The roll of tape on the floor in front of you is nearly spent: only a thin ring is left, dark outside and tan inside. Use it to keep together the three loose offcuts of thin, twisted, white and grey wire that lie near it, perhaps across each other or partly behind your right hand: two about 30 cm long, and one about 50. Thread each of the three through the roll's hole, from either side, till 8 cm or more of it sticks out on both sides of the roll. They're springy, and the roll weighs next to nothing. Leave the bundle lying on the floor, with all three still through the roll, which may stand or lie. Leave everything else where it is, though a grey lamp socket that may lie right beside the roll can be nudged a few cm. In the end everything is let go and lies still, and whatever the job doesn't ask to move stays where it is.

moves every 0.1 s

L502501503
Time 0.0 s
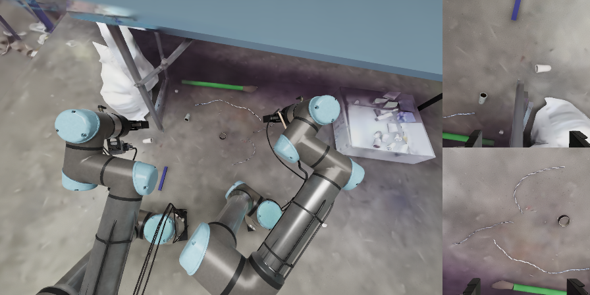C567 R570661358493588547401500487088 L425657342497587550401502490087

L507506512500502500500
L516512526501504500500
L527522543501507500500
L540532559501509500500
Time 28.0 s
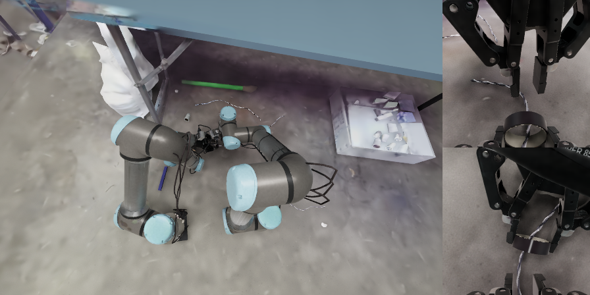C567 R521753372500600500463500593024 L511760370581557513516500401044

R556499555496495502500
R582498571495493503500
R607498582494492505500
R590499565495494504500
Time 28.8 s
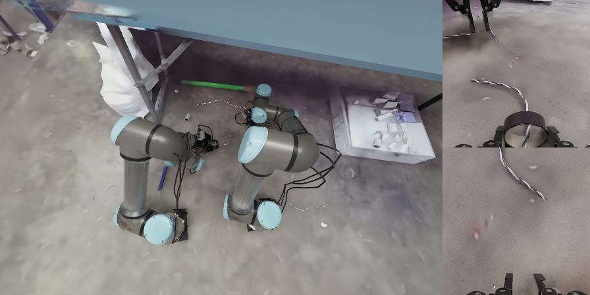C567 R564752402494600493453504588024 L511760370581557513516500401044

R620503536498494507500
R625503531499494508500
R598503522499495506500
R586504515499495505500
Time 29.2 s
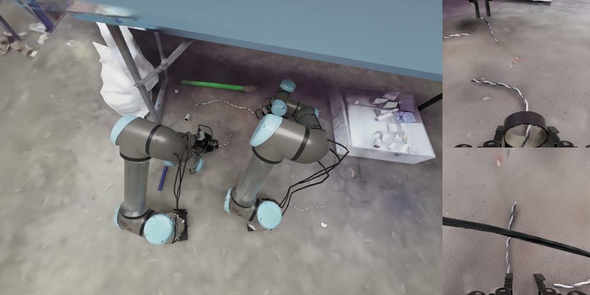C567 R592752409488599491449502586024 L511760370581557513516500401044

R564503508500497504500
R543503505500498503500
R527503502
R514503501
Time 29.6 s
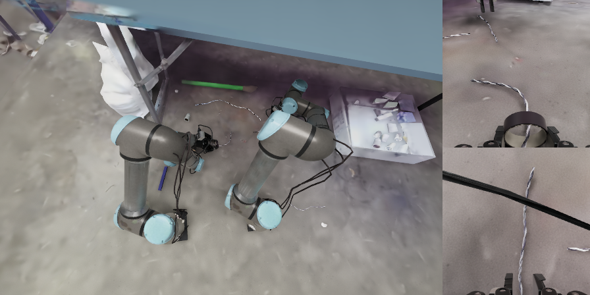C567 R604752411486599491447500585024 L511760370581557513516500401044

R506503500
R502502500
R501502500
hold
hold
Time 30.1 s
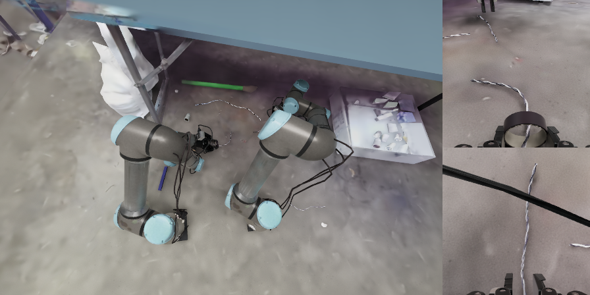C567 R605752411485599491447500585024 L511760370581557513516500401044

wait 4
R498504500502500497500
R497508500503500494500
R496512499505500492500
R496512499505499491500
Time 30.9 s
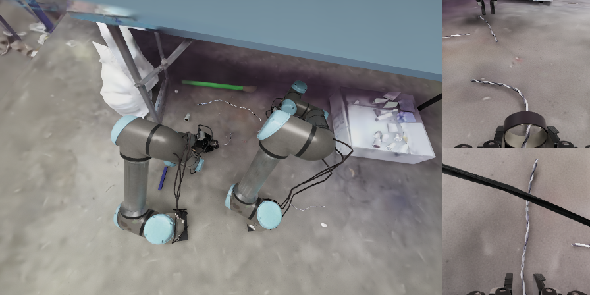C567 R605755411489599493447500585024 L511760370581557513516500401044

R496511499506499491500
R497511499505499493500
R497510499504500494500
R497509500503500496500
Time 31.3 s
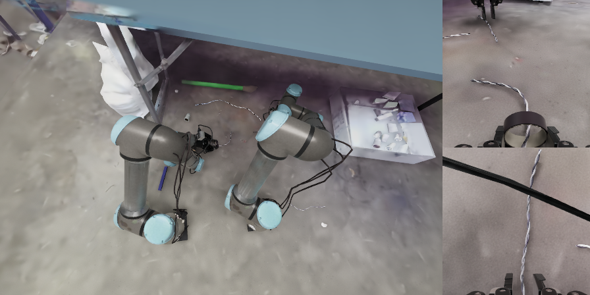C567 R604758411495600497446500584024 L511760370581557513516500401044

R498508500502500496500
R498508500502500497500
R498507500502500497500
R498508499
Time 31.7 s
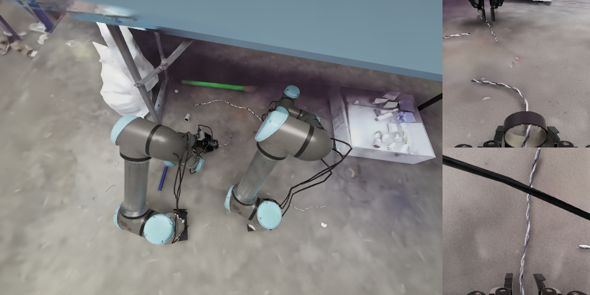C567 R604759411498600499446500584024 L511760370581557513516500401044

R498507499
R498507499501500498500
R499506499
R499505499
